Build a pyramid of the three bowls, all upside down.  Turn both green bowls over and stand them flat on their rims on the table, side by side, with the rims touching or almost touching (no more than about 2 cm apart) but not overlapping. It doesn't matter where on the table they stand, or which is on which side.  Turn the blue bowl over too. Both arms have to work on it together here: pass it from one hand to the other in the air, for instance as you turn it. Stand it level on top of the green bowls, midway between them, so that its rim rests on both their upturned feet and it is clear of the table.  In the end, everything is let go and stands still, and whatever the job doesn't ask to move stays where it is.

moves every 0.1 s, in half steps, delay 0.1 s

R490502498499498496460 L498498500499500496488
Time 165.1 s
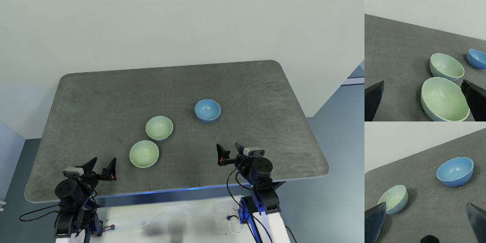C557 R541687345459526587585546526089 L425693334529525593592467480088

R479504497497496492460 L496498503497500490488
R459510496494494485460 L494494503495500479493
R443514494493492477479 L495488505493500469500
R461510498497496482492 L499486504496502474500
R466506501498500484500 L499486504496504476500
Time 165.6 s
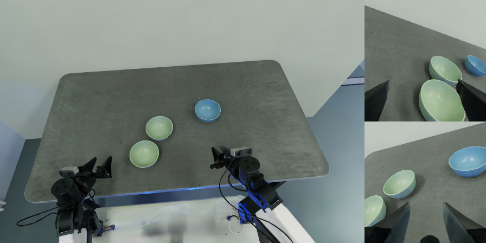C557 R529690342454536581587536534035 L422692335530524592586452485077

R447506498497496482500 L495486505496502474500
R437508495495494481500 L495484505496502472500
R439508497497496482500 L495482505496502472500
R435508497497496482500 L493482505496502472500
R435510497497494482500 L493482505496502472500
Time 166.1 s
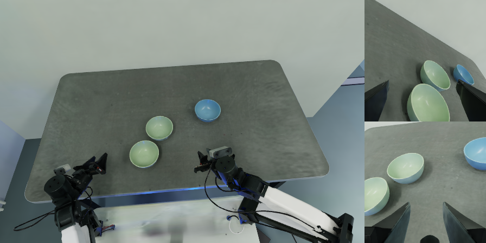C557 R516694340454546576589524539035 L419691336533522592576436488077

R435508497495494482500 L493482505496502472500
R433510496495492482500 L493482505496502470500
R435512495495492482500 L493484505496502472500
R435512495495492482500 L493484505496502472500
R430512494495492481500 L491482507496500472500
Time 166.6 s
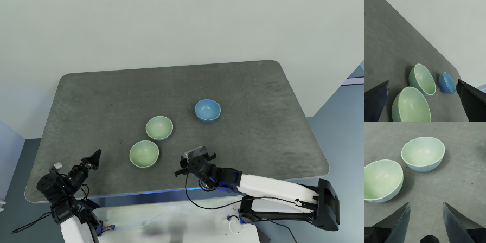C557 R499697338456557569588513546035 L416688337536519591559420493077

R434516494495492481500 L491482507494500473500
R437520495495492479500 L491484505494500473500
R435518495497492478500 L491484505496500472500
R434518494497490478500 L493486505496502472500
R434522494495490479500 L495488505496502472500
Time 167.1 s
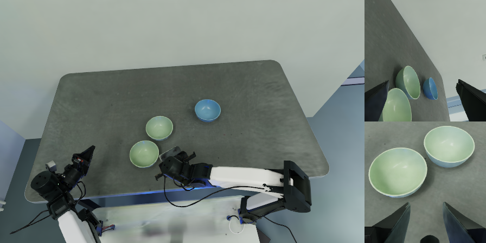C557 R480701336460568562584501554035 L413685339539514591538407499077

R434524494495490477500 L494490503494500471500
R436526493495488477500 L494490503494500473500
R436526493492488475500 L496492503494500471500
R436528493492488473500 L496492503494500471500
R446526492495488477500 L496492503494500475500
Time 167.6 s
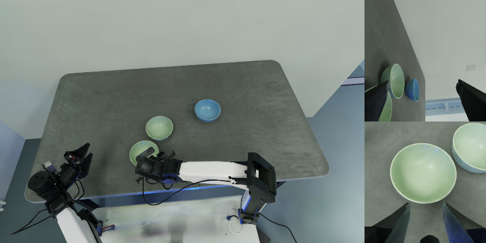C557 R465705335466576556579491560035 L411684340540511591518402504077

R459528494495488477500 L498494502497502482500
R465524497495488477500 L500496502498502488500
R471524498495490479500 L502496500499502492500
R481520497495492482500
R486520498495492482500
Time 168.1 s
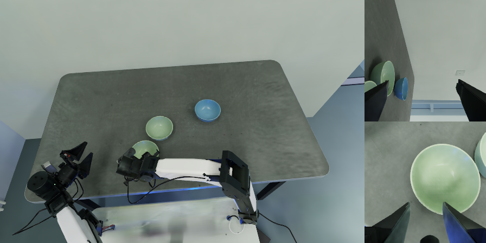C557 R454709334473583549572483567035 L411683340540508591506400506077

R488518498495492482500
R490520499495492482500
R492520501495492482500
R494518501496494484500
R496520503496494484500
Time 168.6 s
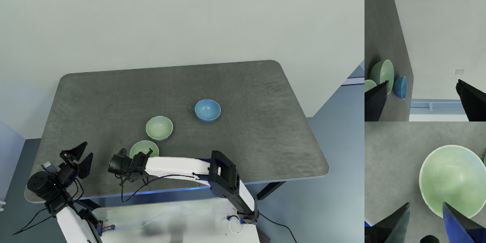C557 R450711333479587545565479573035 L411683340541508591505400506077

R497520505498494486500
R501518504499496490500
R504514501499498492500
R504510501
R502510502
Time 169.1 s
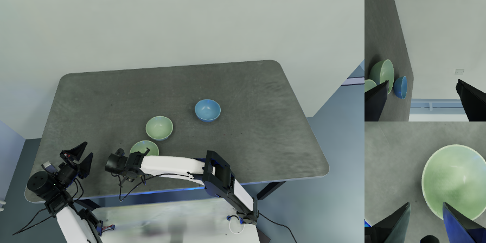C557 R449712334482588543562477575035 L411683340541508591505400506077

R502510502
R502512502
R502508502
R502504502
hold
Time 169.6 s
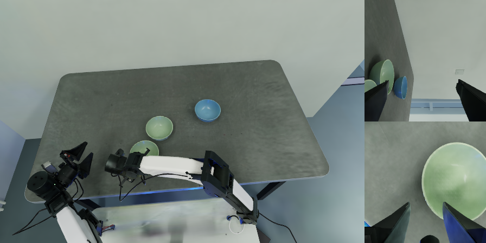C557 R450714334483589543562476575035 L411683340541508591505400506077

hold
R494506503
R491512505
R486532514
R483546525
R482552527
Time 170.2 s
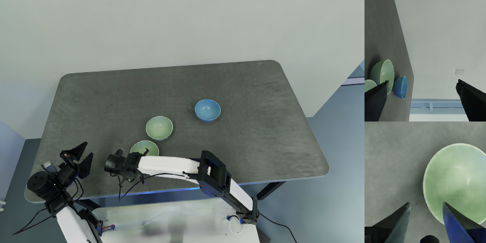C557 R448719336484589543562475575035 L411683340541508591505400506077

R485552524
R489542520500500502488
R490534514500500502488
R491522509500500502471
R495516505500500502477
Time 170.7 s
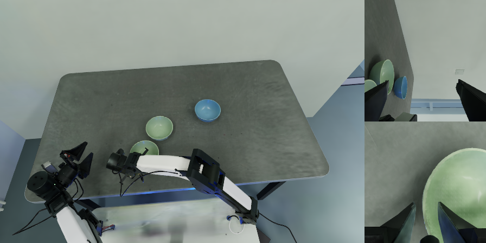C557 R446727341484589543562475574017 L411683340541508591505400506077

R496508503500500502491
R498504502
R500498500
R500492500
R502474500496502503497
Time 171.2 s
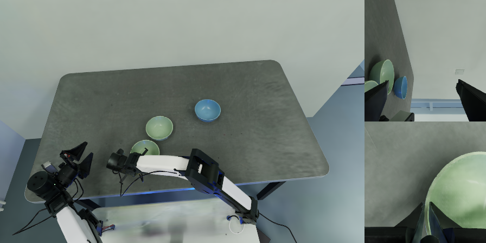C557 R445728341483588544562475575004 L411683340541508591505400506077

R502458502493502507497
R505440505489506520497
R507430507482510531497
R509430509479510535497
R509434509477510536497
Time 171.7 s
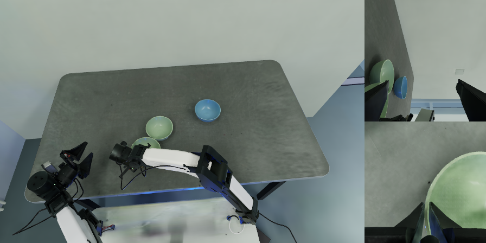C557 R447718342474590536567489574004 L411683340541508591505400506077

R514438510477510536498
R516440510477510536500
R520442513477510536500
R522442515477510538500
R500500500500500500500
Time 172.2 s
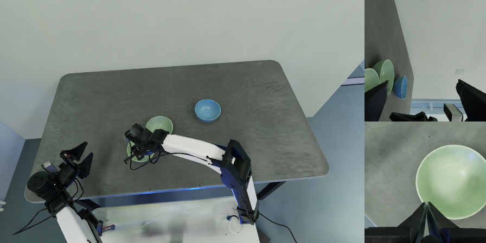C557 R453703346451584522572524565000 L411683340541508591505400506077

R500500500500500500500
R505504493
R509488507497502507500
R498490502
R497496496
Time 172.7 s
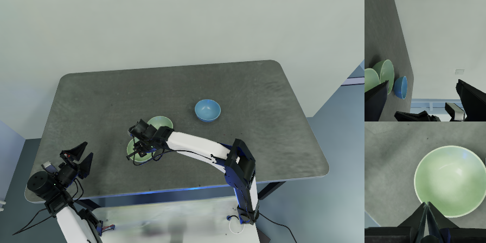C557 R454703347452585523572523565000 L411683340541508591505400506077

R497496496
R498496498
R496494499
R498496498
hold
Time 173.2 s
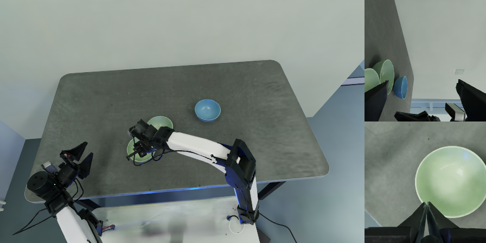C557 R453703346451584522572524565000 L411683340541508591505400506077

hold
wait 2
R495502495503498495534
R490504489507498491534
R479516479513494480524
R474526476518494473505
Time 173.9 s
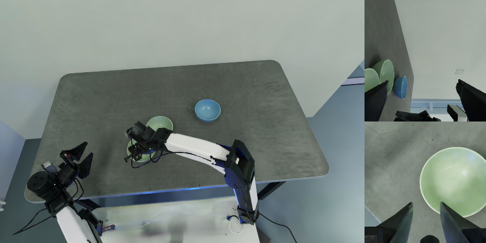C557 R451703344453585524571521567031 L411683340541508591505400506077

R483524480515496476500
R490522489515496478500
R492520497517496477500
R492524497517496477500
R495520495511496480500
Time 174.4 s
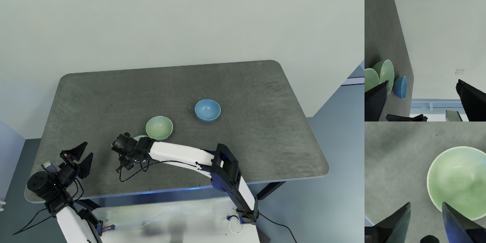C557 R446707340466588532570501572034 L411683340541508591505400506077

R499518504512496482500
R501518508513496480500
R501520506513496480500
R501520504513496480500
R503516506512496482500
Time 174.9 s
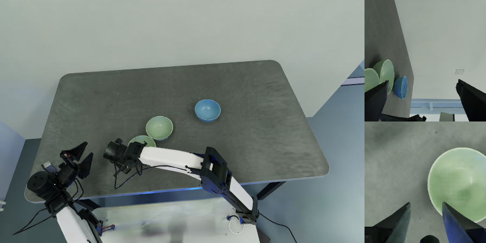C557 R444710339475589539566486574034 L411683340541508591505400506077

R505514509512496484500
R507510507508498489500
R505508505505500493500
R505504503
R505504503
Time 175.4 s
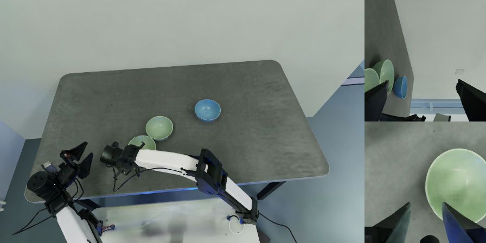C557 R444712340480588543563478575034 L411683340541508591505400506077

R505504503
R505504503
R503504504
R502504502
hold
hold
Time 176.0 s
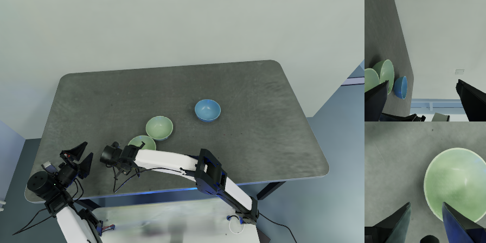C557 R444712340481588544563477574034 L411683340541508591505400506077

hold
R500510502
R499518504
R494538515500500498500
R491554524
R490560526
R488554526498500500500
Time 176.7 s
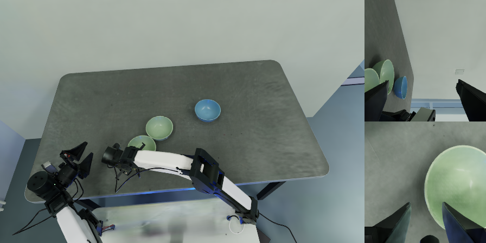C557 R444720343483588544562475574034 L411683340541508591505400506077

R487542520498500500489
R488534514498498500489
R487518510498498502471
R489510506498498502477
R492504501498500502491
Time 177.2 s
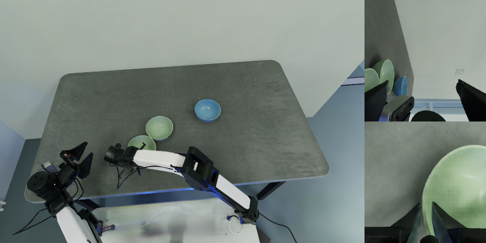C557 R442729347485589544562474574007 L411683340541508591505400506077

R494502501
R496496501
R496490499
R498474500
R500460500
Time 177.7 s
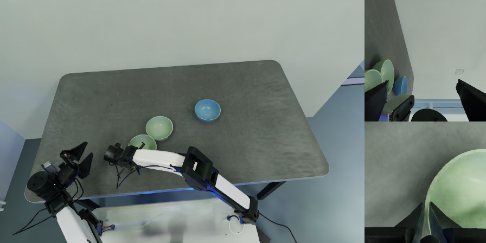C557 R442728348485589543562474574004 L411683340541508591505400506077

R504448501495500507497
R507436503494502511497
R509432505487506522497
R513434506482508529497
R513438506477510534497
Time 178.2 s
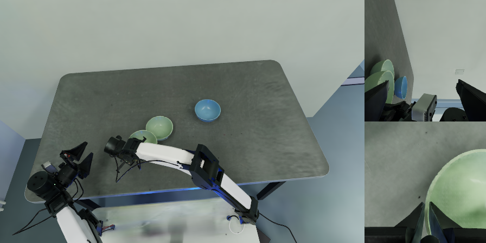C557 R444716348479590539565483574004 L411683340541508591505400506077

R513440508477510536497
R518442510475510538497
R517442508476510540497
R518442510476510540497 L508502503500504500500
R520442511478510540497 L519502507500508500500
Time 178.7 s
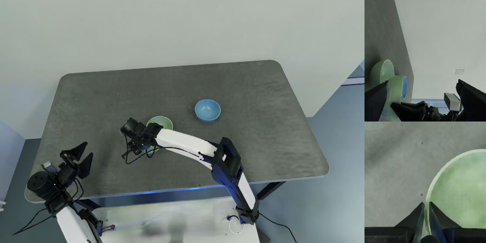C557 R450704351459588525572514568004 L411683340542508590505400506077

R524444513478508540497 L543504516500516500500
R526444514478508540497 L560506525500522500500
R524450513479508535497 L567508529500524500500
R522454511481506533497 L565506531500520500500
R515460506484504529497 L556504526502516500500
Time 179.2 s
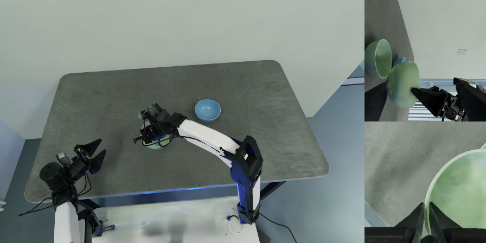C557 R458695355439578515570544556004 L425685344558509581506400506077

R517462508486504528497 L556502526502516500500
R520460509486504530497 L563500529502518500500
R519460507486504528497 L557500528502516500500
R520460509486504528497 L557498528504516499500
R522460509484504531497 L563500529504520499500
